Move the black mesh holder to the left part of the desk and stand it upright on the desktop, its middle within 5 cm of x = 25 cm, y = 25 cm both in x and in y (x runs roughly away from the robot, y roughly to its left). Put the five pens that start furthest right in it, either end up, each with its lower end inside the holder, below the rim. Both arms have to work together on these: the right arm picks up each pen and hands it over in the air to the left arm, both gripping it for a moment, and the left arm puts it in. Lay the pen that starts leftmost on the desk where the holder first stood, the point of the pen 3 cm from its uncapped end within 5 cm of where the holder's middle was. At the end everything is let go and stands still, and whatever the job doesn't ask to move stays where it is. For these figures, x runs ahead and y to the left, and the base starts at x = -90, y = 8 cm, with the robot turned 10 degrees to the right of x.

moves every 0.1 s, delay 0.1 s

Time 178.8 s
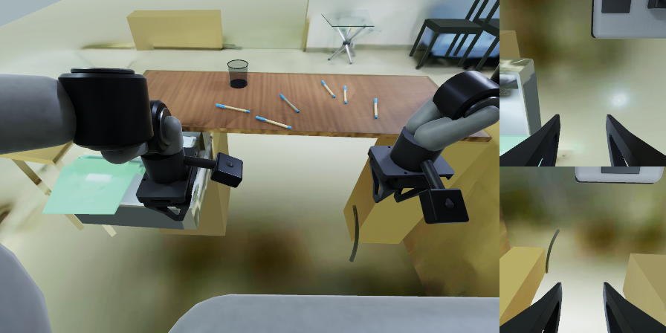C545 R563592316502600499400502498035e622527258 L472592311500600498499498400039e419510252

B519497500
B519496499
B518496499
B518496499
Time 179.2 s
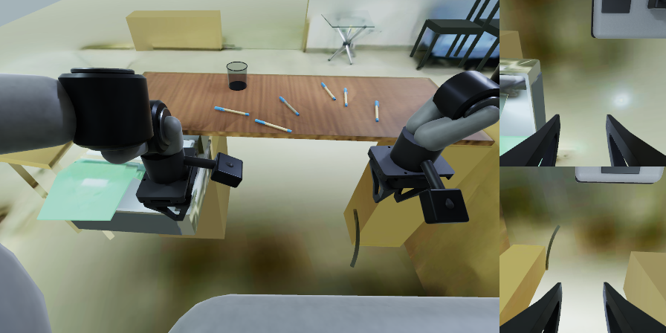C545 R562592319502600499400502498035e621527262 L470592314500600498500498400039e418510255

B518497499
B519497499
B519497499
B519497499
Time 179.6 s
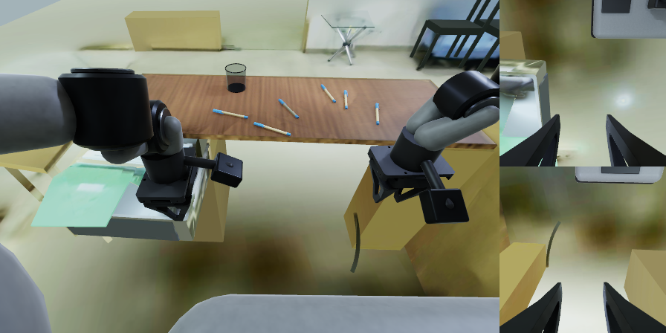C546 R562591319502600499400502499035e621526262 L470592314500600498499498400039e417509256

B519497499
B519497499
B519497499
B519496499
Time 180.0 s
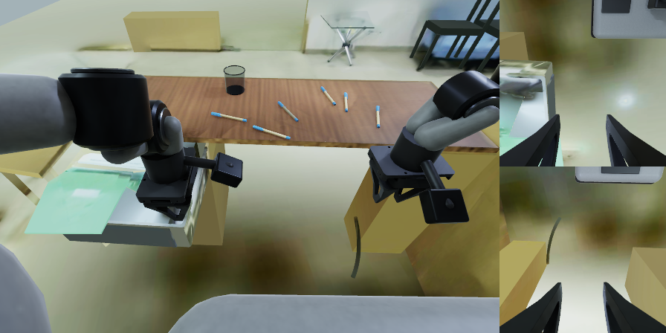C546 R561590318502600499400502498035e621525260 L470591313500600498500498400039e417509254

B519496499
B518496499
B518497499
B518497499
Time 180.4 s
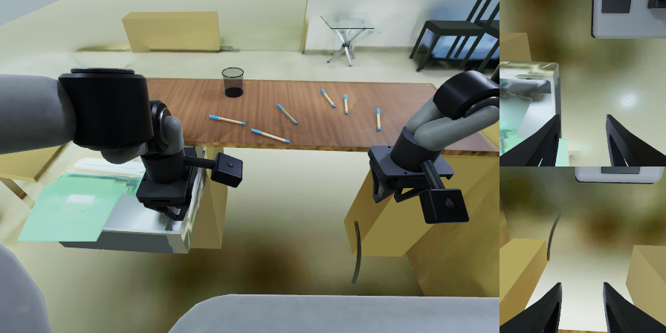C546 R562590320502600499400502498035e621525262 L471591315500600498500498400039e418509256

B519497499
B519497499
B519497499
B519497499
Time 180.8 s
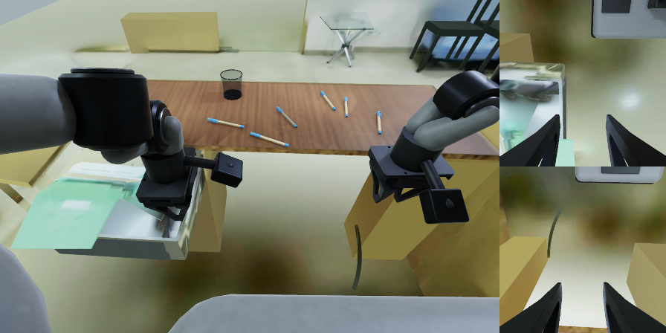C546 R561590319502600499400502498035e620525262 L470591313500600498500498400039e417508255

B519497499
B519496499
B519496499
B519496499
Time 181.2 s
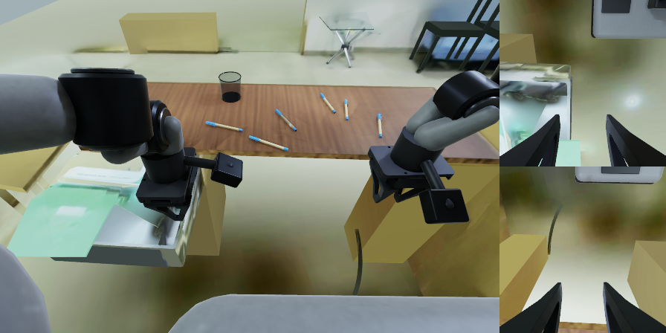C546 R562595321502600499400502499035e621530263 L471596316500600498499498400039e418513258

B518497499
B518497499
B518497499
B519497499
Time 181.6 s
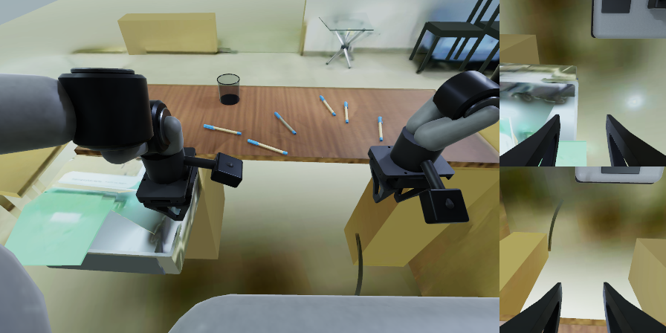C546 R561591319502600499400502498035e620526262 L470591314500600498500498400039e417509255

B519497499
B519497499
B519497499
B519496499
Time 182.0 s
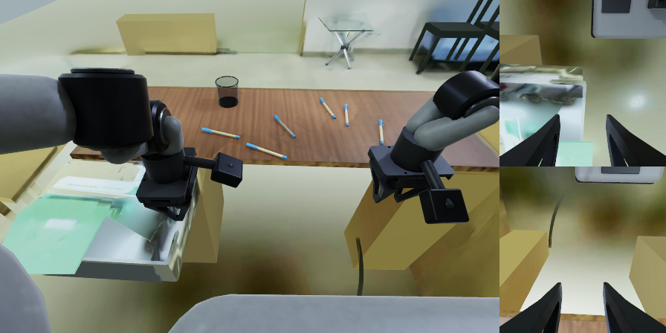C546 R562588315502600499400502499035e621523258 L471589311500600498499498400039e418507252

B519496499
B519496499
B519497499
B519497499
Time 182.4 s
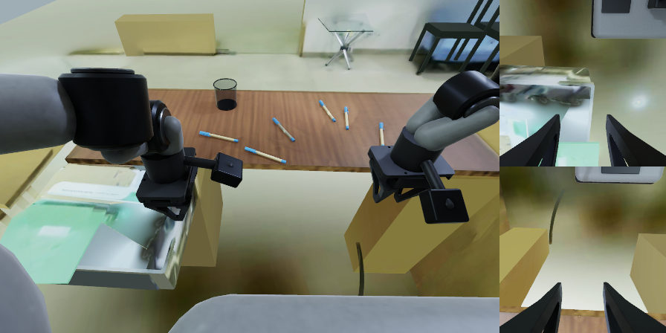C546 R562586316502600499400502499035e621521258 L471586311500600498499498400039e418504253

B518497499
B518497499
B518497499
B519497499
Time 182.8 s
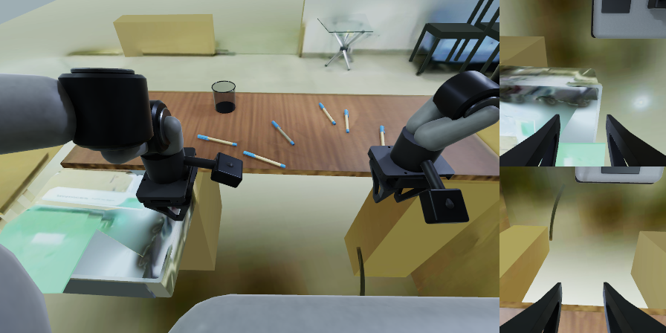C545 R562587317502600499400502498035e622522260 L471588312500600498500498400039e418505253

B519497499
B519496499
B519496499
B519496499
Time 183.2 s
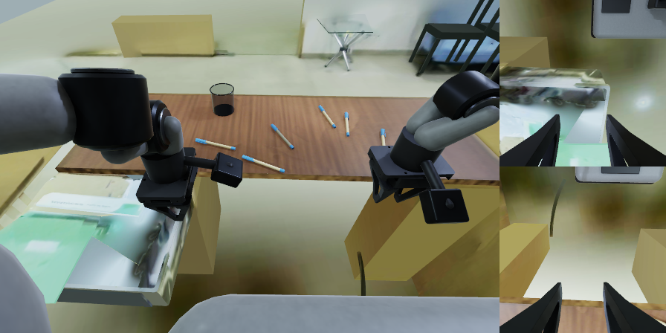C546 R560592316502600499400502500035e618527258 L468593313500600498498498400039e415510255

B519497499
B519497499
B519497499
B518497499
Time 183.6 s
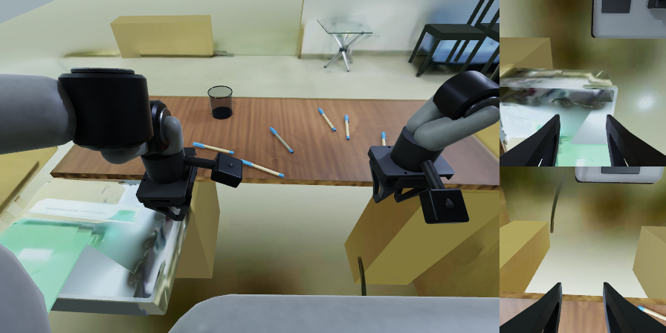C546 R561590319502600499400502499035e620525261 L469591314500600498499498400039e416509256

B518497499
B518497499
B519497499
B519496499
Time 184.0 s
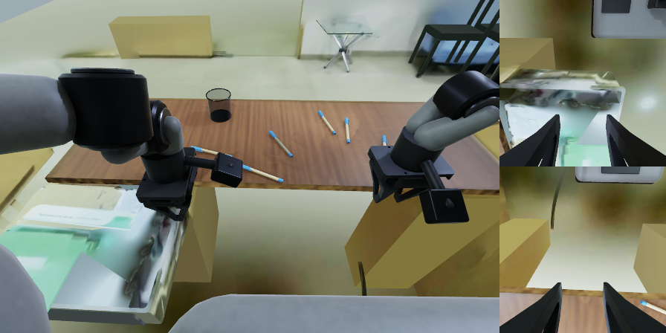C546 R564592319502600499400502499035e623527261 L473593314500600498499498400039e420511256

B519496499
B519496499
B519497499
B519497499
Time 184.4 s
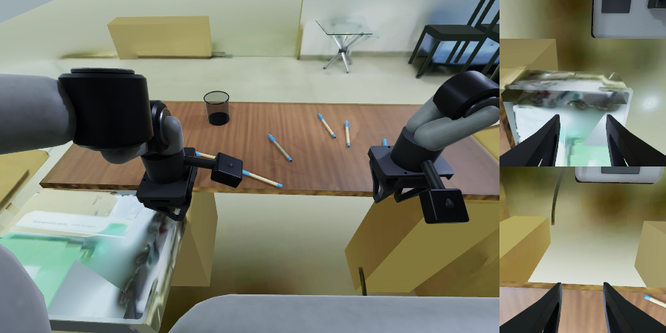C546 R561592317502600499400502499035e620527260 L470593312500600498499498400039e417510254

B519497499
B519497499
B519497499
B519497499
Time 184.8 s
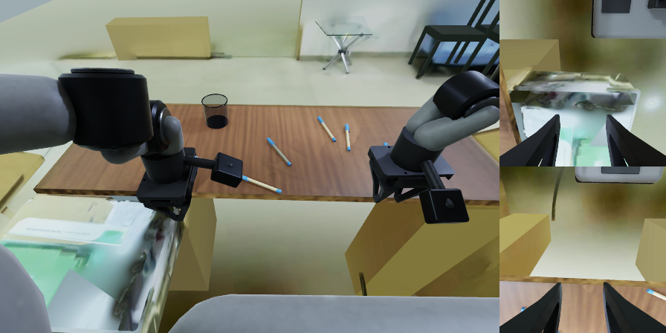C546 R560591318502600499400502498035e619526260 L469592313500600498500498400039e416510254

B518497499
B518496499
B518496499
B519496499
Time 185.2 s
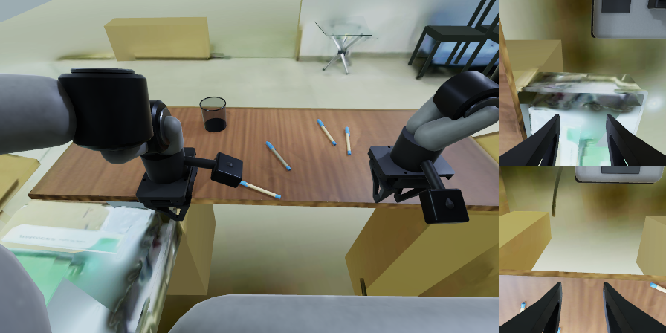C546 R562591319502600499400502498035e621526262 L471591314500600498500498400039e418509256

B519497499
B519497499
B519497499
B519497499
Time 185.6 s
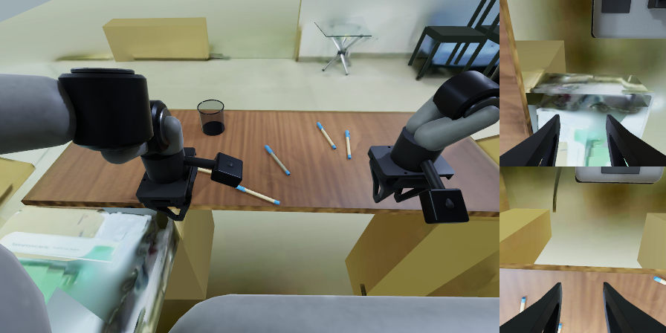C546 R560590320502600499400502498035e619525263 L469591314500600498500498400039e416508255

B519497499
B519497499
B519497499
B518496499
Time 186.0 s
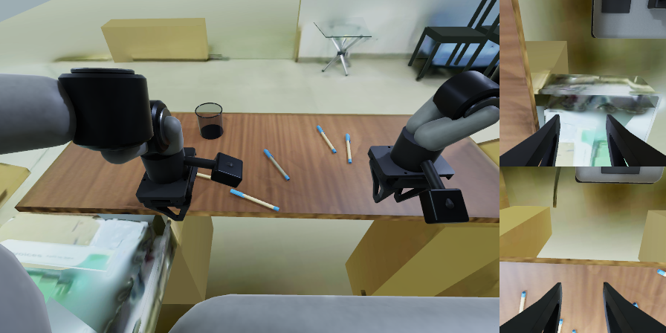C546 R562590318502600499400502499035e620525260 L470591313500600498499498400039e417509255

B518496499
B518496499
B519497499
B519497499
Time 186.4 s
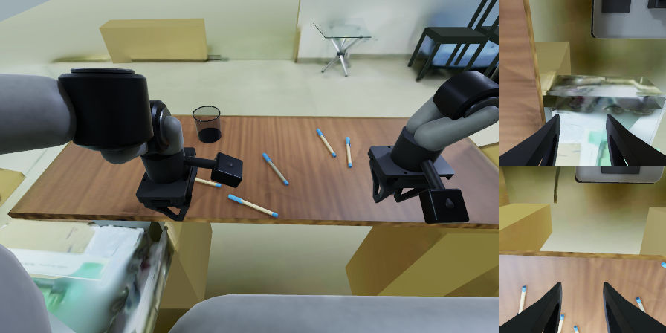C546 R563590315502600499400502499035e622525257 L472591311500600498499498400039e419508253

B519497499
B519497499
B519497499
B519497499
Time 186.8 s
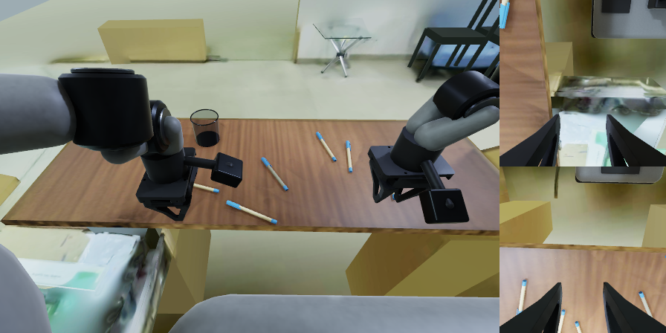C546 R562592318502600499400502498035e621527261 L470593313500600498500498400039e418510254

B519497499
B519496499
B518496499
B518496499
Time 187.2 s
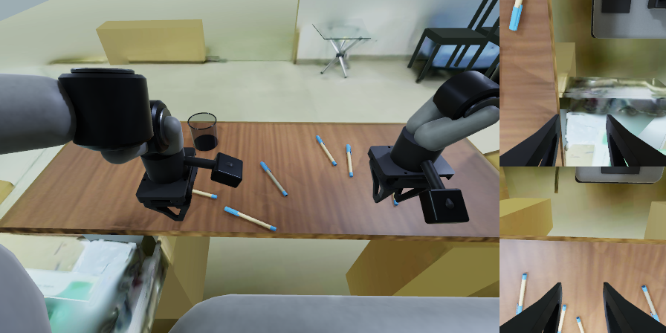C545 R562591318502600499400502498035e621526261 L470592313500600498500498400039e418509254

B518497499
B519497499
B519497499
B519497499
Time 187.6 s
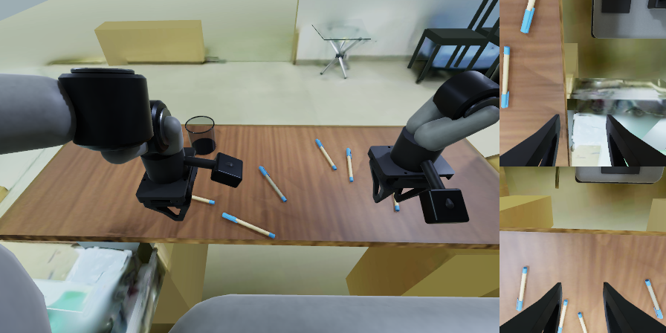C546 R564591319502600499400502498035e623526262 L472592314500600498500498400039e420509255

B519497499
B519497499
B519497499
B519496499
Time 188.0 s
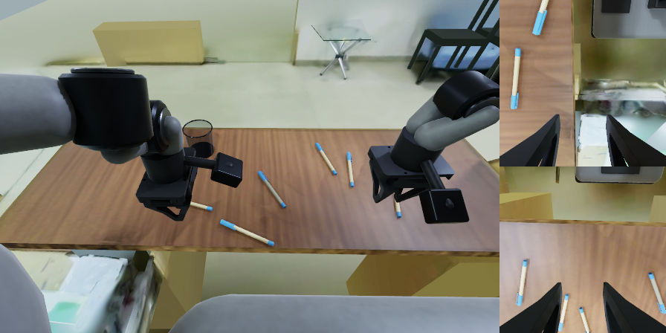C546 R560590318502600499400502499035e619525260 L469591313500600498499498400039e416508255

B519496499
B519496499
B519497499
B518497499
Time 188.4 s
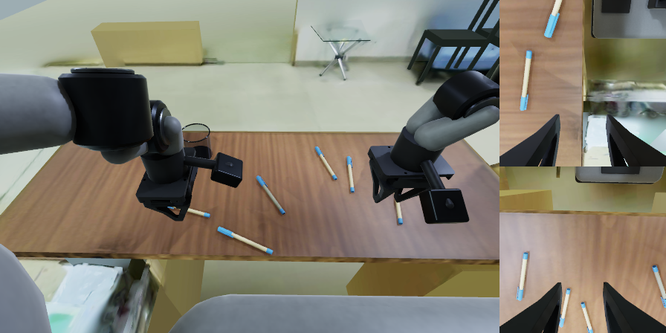C546 R561590318502600499400502498035e621525261 L470591312500600498500498400039e417508254

B518497499
B518497499
B519497499
B519497499
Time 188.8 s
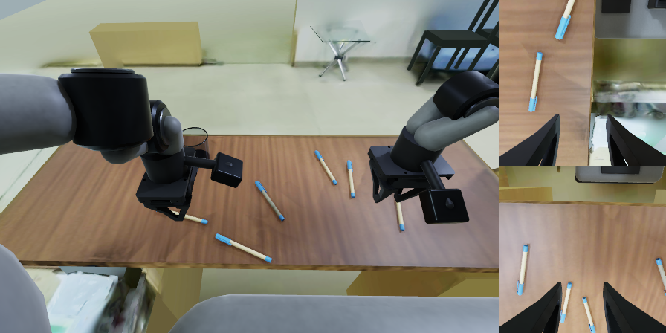C545 R561589319502600499400502497035e621524262 L470590313500600498501498400039e418507254

B519497499
B519496499
B519496499
B519496499
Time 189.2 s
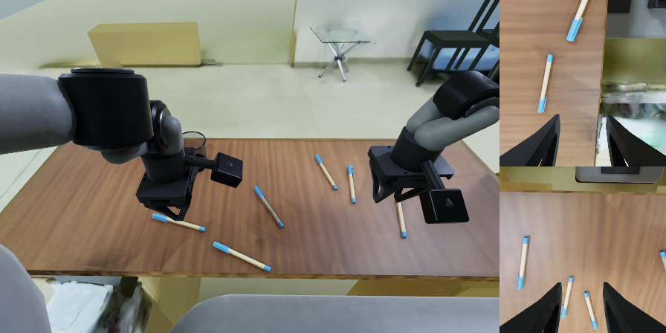C545 R564590317502600499400502499035e623525259 L472590313500600498499498400039e419508255

B519497499
B519497499
B519497499
B519497499
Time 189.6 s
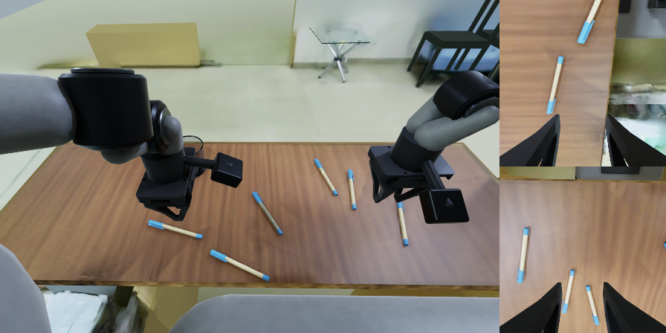C546 R561592322502600499400502499035e620527264 L469593317500600498499498400039e416511259

B518497499
B518497499
B513497499
B509498499
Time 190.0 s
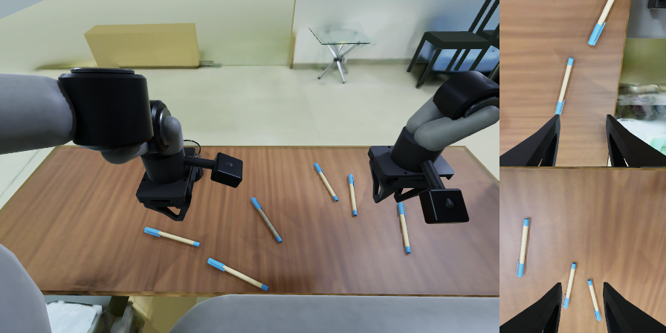C545 R561591317502600499400502499035e620526259 L470592312500600498499498400039e417509253

hold
hold
hold
hold
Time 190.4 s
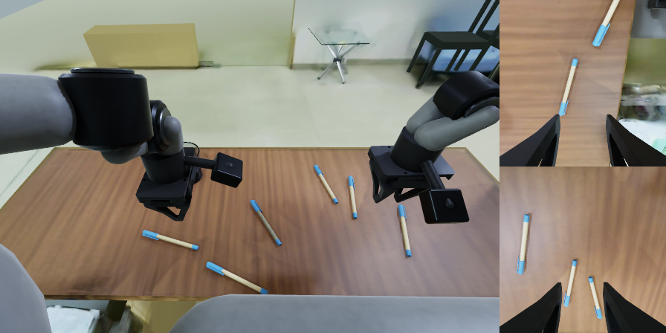C545 R560589322502600499400502498035e619524265 L468590317500600498500498400039e416507260

hold
L498501508
L495503517
L491507533
L489511542
L486513550e507508531
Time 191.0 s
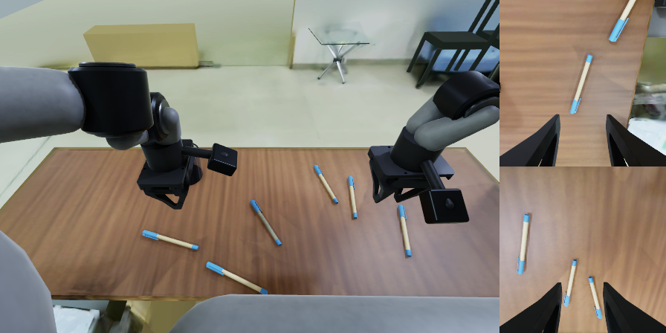C545 R560589322502600499400502498035e619524265 L464593332500600499500499400039e417510267

L487514551e508510532
L487511554501501499500
L489512554
L487516548
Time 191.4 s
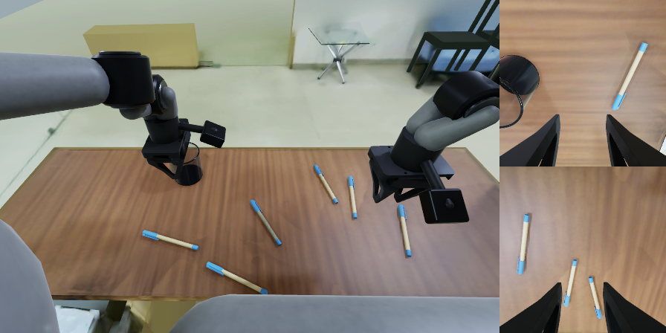C545 R560589322502600499400502498035e619524265 L457598354500600500500500400039e420516279

L489515546
L494510535
L497508524
L501504510
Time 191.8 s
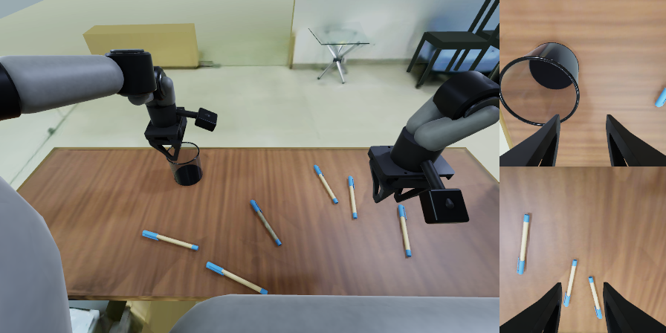C545 R560589322502600499400502498035e619524265 L454601366501600500500500400039e423521286

L502501504
hold
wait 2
L500508499500501500500
L499517498
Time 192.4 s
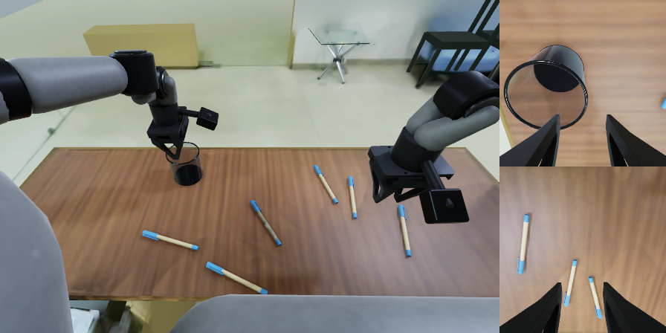C545 R560589322502600499400502498035e619524265 L454602367501600499499499400039e423523288

L499527497
L499532499
L500528498
L501521498
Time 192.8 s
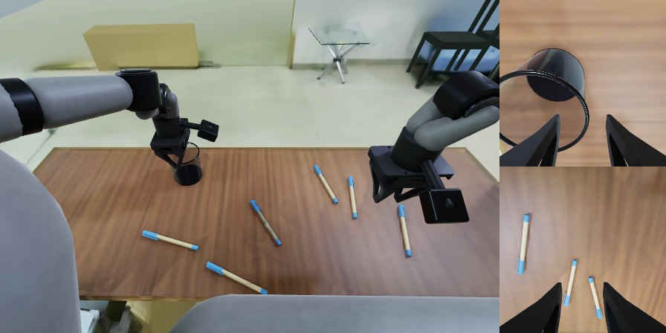C545 R560589322502600499400502498035e619524265 L454613366501600499499499400039e423527289

L501509500501501500461
L500503501501501501461
L499500500501500501475
L500500500500500500495
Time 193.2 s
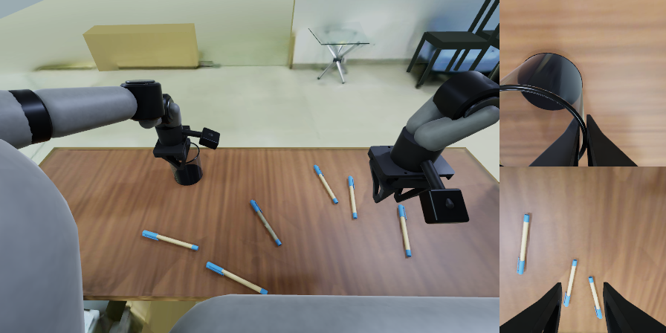C545 R560589322502600499400502498035e619524265 L454615367501600500499500400006e423529290

L499501500500500500495
L500501499500500500495
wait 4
L500492499
L499484499
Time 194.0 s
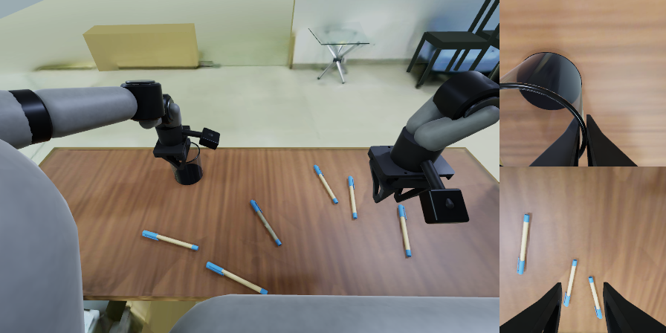C545 R560589322502600499400502498035e619524265 L454615366500600500498500400006e423527288

L484474498
L469466498
L448474496
Re497490500 L438484494
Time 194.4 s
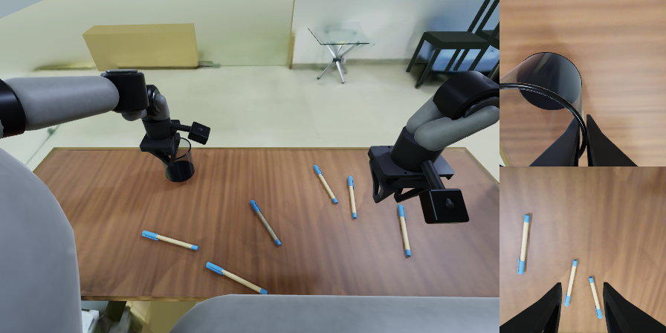C545 R560589322502600499400502498035e619523265 L444607365501600500496500400006e420524284

Re496489500 L433493491
R500496504 L433496489
R499497503 L435496490
R499501498 L435495491
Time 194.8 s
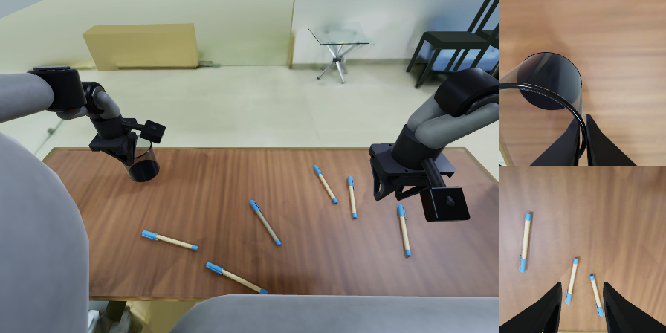C545 R560588323502600499400502499035e618521265 L419606362501600500497500400006e416522277

R500501498 L443504492
L451514492
Re496490499 L473519495
Re496490500 L490519500
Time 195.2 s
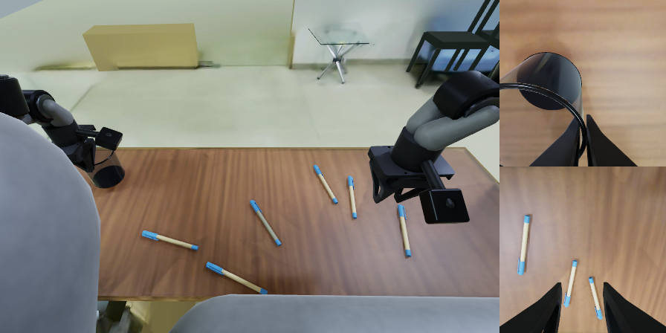C545 R560589321502600497400502499035e618521265 L397611357500600499500499400006e415524276

R500496502 L501511504
R499497502 L503506506
R500502497 L499501504
R500502497 L499500502
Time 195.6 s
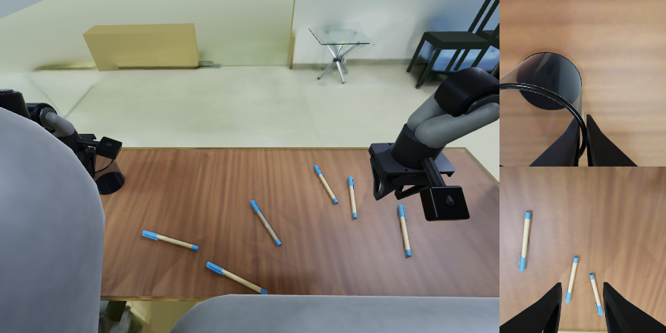C545 R560589322502600499400502498035e617519264 L399615359501600500499500400006e415527277

L500500501500500500531
L500500501500500500531
L500499501500500500525
L499497502501500501506
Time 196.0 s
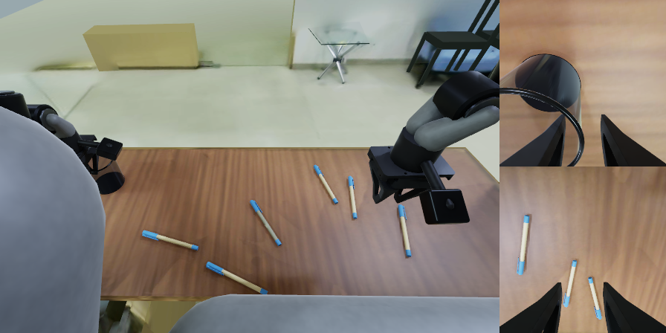C545 R560589322502600498400502498035e617519264 L399616358501600499499499400035e415527278

L499497502
L499497502
L500498501
R508505503500502500500 L500488500
R515510505500504500500 L500477500
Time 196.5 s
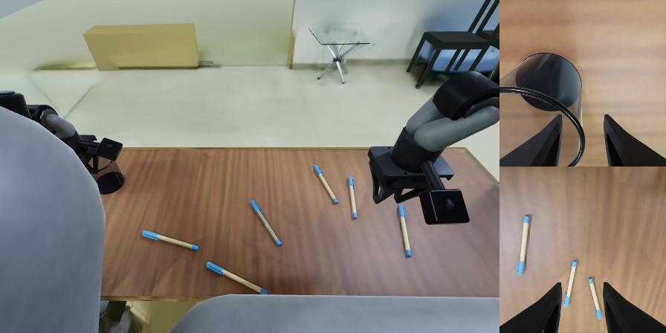C545 R560589323501600499400501499035e617519264 L399615359500600500498500400035e415525276

R528521509500507500500 L512466493500502500500
R538529512500510500500 L525461485500503500500
R547534514499512500500 L541479474500505499500
R547534514499512500500 L547497468500506500500
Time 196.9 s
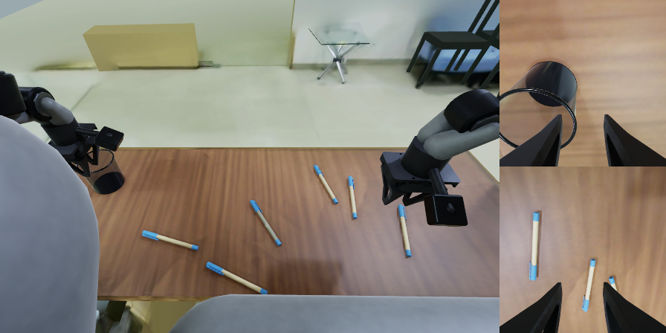C545 R576601328500600499401500514035e618522263 L411604352500600500492500400035e414518269

R546534513500511500500 L551510465500506500500
R542533512500511500500 L551511466500506500500
R532524509500508500500 L551508469501507500500
R522516507500505500500 L549509469501507500500
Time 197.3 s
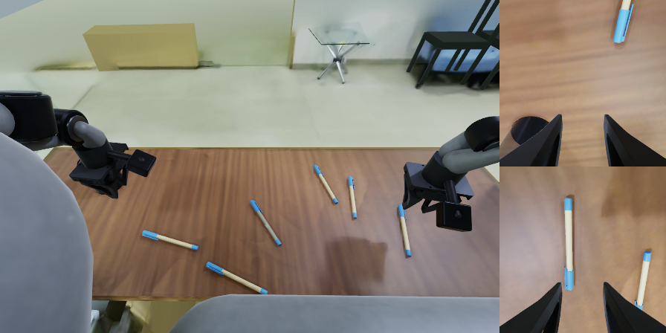C545 R592613333501600499404501528035e619525264 L432610337501600499482499402035e414514262

R507507504 L548511469500507500500
L548511470500506500500
L536507478501504500500
L527504485501503500500
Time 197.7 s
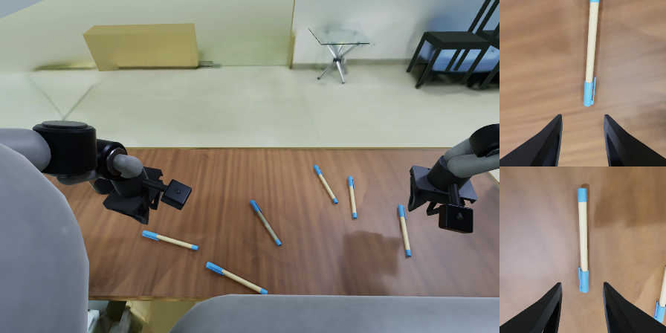C545 R593615333500600499404501528035e619527264 L449614326501600499474499403036e414513260

L511500495
L504500498
hold
hold
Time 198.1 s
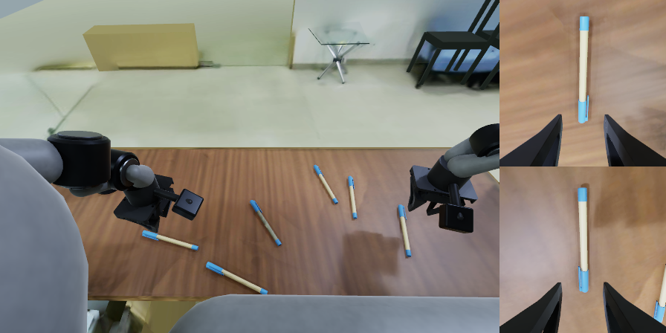C545 R593615334500600500404501528035e619528265 L451614325500600500474500403036e414514261

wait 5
R500507501 L501507500
R500515502 L502515500500501500500
R500528503499499501500 L503529498
R500536504 L501538496499501500500
R499533502 L501535496
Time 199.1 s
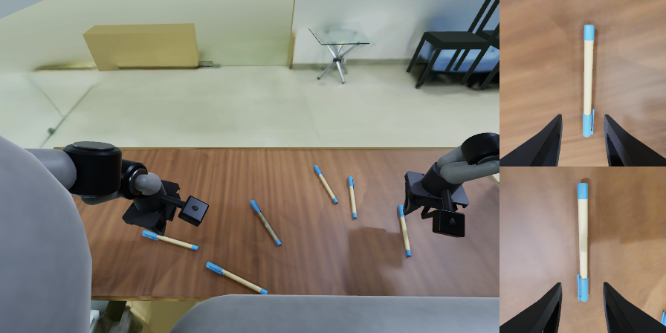C545 R593624335500600500404500527035e619533266 L452623326501600501472501404036e414517264

R497527499 L501527497
R500515501 L499517499
R501509502 L498511499
R501504503 L498507499
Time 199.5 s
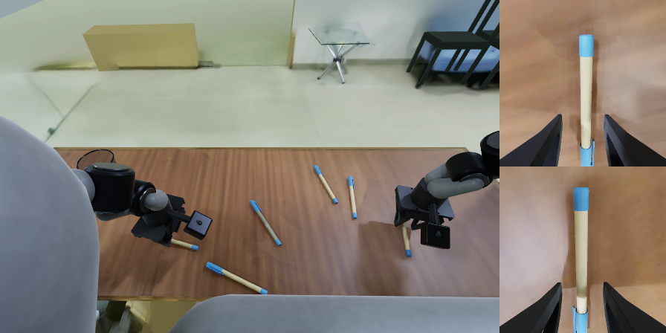C545 R592632335499600498403500526035e619540268 L453631325501600501472501404036e414522269

R501503503 L498505499
R502503501 L498504499
R502502501 L498504499
R502501502501501499465 L497503499499500501465
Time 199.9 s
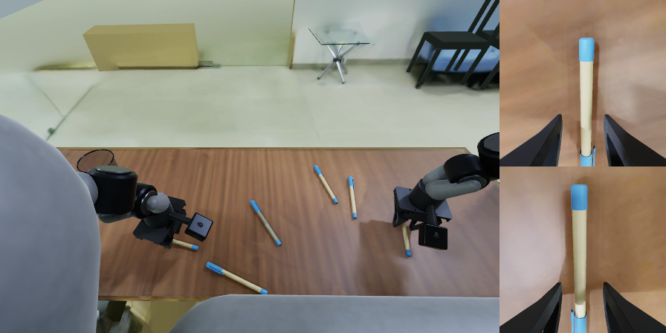C545 R592633335499600499403500526028e619540268 L453632325501600501471501404029e414523269

R502501502501501499465 L497502499499500501465
R501501501501501500478 L498501499499499500479
R500501500500500500493 L497501499499499500492
R501501499500501500493 L497501499499499500492
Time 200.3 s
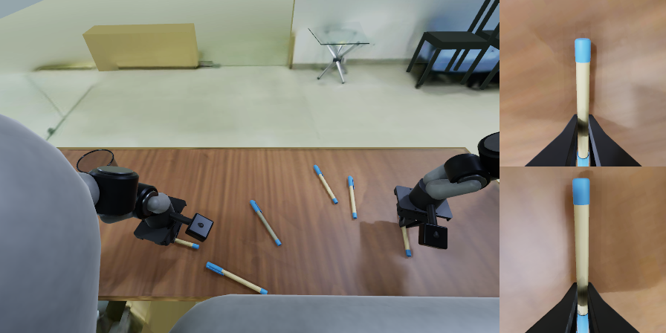C545 R593633335499600500403500526008e619540268 L453632325501600501471501404009e414523269

R500501499500500499493 L497501499499499500492
L497501499
L498501498
L498501498
L498501499
L498501499
L498501498
L498501498
L499501499
R501491500500501500493 L499492499
R501481500 L498484499
R494462501498508505493 L498469512
R490447503497515509493 L499458526
